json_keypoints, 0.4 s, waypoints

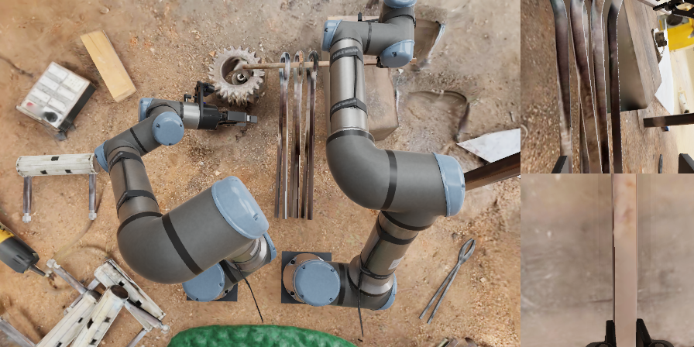R 683 -366 183, -1 -15 -99, 100 -3 0, 18. L 463 40 198, 9 -90 -42, -20 -43 88, 82. Camera 77 -3 1245, 21 1 -98, 3 -100 0
{"right": {"points": [683.9, -347.6, 302.0, 664.0, -365.1, 183.5, 702.4, -366.1, 183.4]}, "left": {"points": [452.3, 148.3, 248.6, 452.7, 18.1, 242.4, 473.4, 62.1, 153.2]}}

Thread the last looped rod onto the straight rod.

{"right": {"points": [683.9, -341.7, 305.5, 673.2, -363.5, 187.5, 693.2, -364.0, 187.5]}, "left": {"points": [452.2, 155.4, 257.4, 452.8, 25.1, 251.3, 473.7, 69.4, 161.6]}}
